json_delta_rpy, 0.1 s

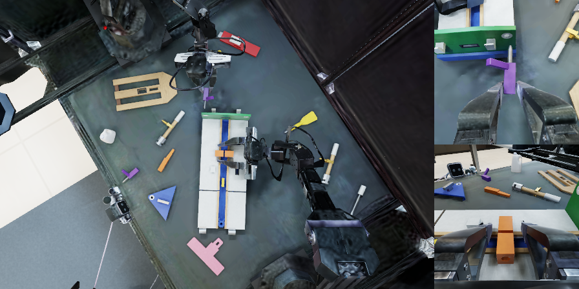R 31 -16 48, -79 53 -30, 56 83 -1, 39. L 92 166 80, -32 -59 -74, -83 56 -8, 13. Camera -4 -55 863, 5 8 -100, 85 -52 0

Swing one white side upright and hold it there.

{"right": {"position": {"x": 0.4, "y": 0.1, "z": -0.1}, "grip": 0.58}, "left": {"grip": 0.00}}
